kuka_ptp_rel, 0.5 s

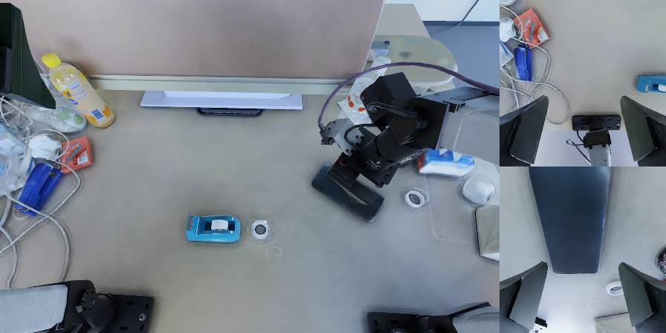R joints 18 96 63 -49 -5 -36, 284 -225 58, 13 13 -98, 81 -58 3, 87. L joints 11 86 111 -87 6 11, 278 355 309, 47 -1 -88, -1 -100 0, 87. Camera 56 6 545, 47 5 -88, 6 -100 -2

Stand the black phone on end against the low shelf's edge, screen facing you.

R: PTP_REL {A1 0.01, A2 0.17, A3 0.20, A4 -0.10, A5 0.03, A6 -0.11}
